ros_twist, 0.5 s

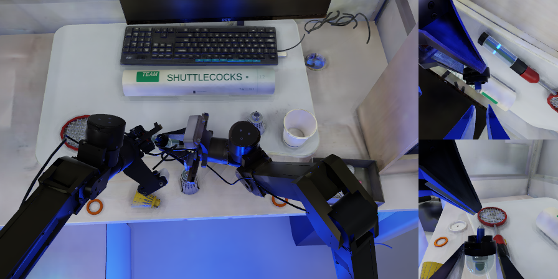R 379 89 144, 23 97 -3, 97 -23 -1, 32. L 377 128 184, 65 -34 -69, -19 80 -57, 15. Camera 14 5 909, 43 -2 -90, -5 -100 -1

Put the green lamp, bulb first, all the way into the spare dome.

right_twist: {linear: {x: 0.000, y: 0.000, z: 0.000}, angular: {x: 0.00, y: 0.00, z: -0.01}}
right_gripper: {position: 0.000}
left_twist: {linear: {x: 0.000, y: 0.001, z: 0.000}, angular: {x: 0.00, y: 0.00, z: 0.00}}
left_gripper: {position: 0.015}
